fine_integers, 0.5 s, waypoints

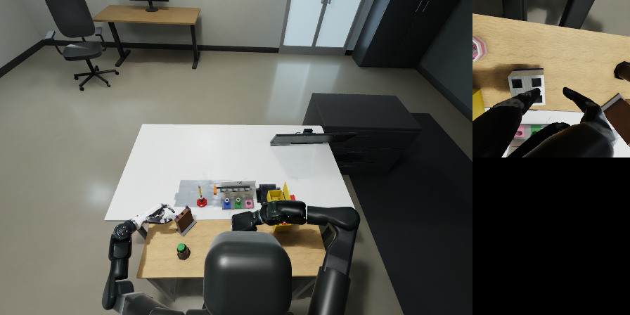R 324 12 209, -3 8 -100, -17 98 9, 29, tips 5 97 177, 6 145 193, -8 97 125, -27 96 127, -46 98 126. L 432 327 171, -10 -99 -6, 99 -10 2, 30, tips 37 97 157, 40 150 167, 38 104 106, 57 107 99, 74 111 95. Camera -47 37 1144, 66 0 -75, 3 -100 3
32427,1200,20917,2715,-31017,-1300,2890,491,9685,17656,585,14473,19266,-753,9668,12538,-2703,9625,12684,-4621,9840,12561,43242,32669,17070,13422,11888,-12355,2954,3663,9699,15690,3955,15019,16671,3850,10396,10554,5738,10664,9934,7360,11076,9470

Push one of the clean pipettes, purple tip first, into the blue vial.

32432,1195,20904,2708,-31016,-1297,3518,493,9739,17634,591,14396,19251,-753,9669,12538,-2703,9625,12683,-4621,9841,12557,43556,33203,15850,12696,11777,-12734,3538,3660,9773,15674,3954,14998,16667,3848,10397,10550,5737,10665,9932,7359,11076,9469
